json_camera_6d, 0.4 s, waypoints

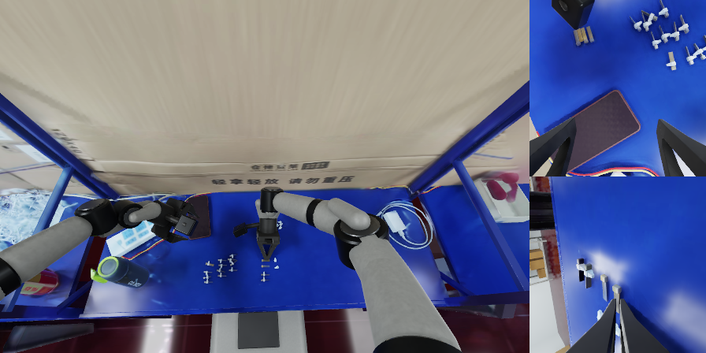R 6 260 763, -4 99 16, -7 -16 98, 3. L -221 149 693, 45 47 76, -38 87 -31, 65. Camera 800, 1 -51 -86
{"right": {"position": [0.006, 0.260, 0.763], "rotation": [-0.997, -0.024, -0.073, -0.068, -0.163, 0.984], "gripper": 0.003}, "left": {"position": [-0.221, 0.149, 0.693], "rotation": [0.804, 0.149, -0.576, -0.384, 0.869, -0.311], "gripper": 0.065}}

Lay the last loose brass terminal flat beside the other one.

{"right": {"position": [0.007, 0.249, 0.756], "rotation": [-0.997, -0.025, -0.071, -0.067, -0.159, 0.985], "gripper": 0.010}, "left": {"position": [-0.221, 0.149, 0.693], "rotation": [0.804, 0.150, -0.576, -0.385, 0.869, -0.311], "gripper": 0.067}}
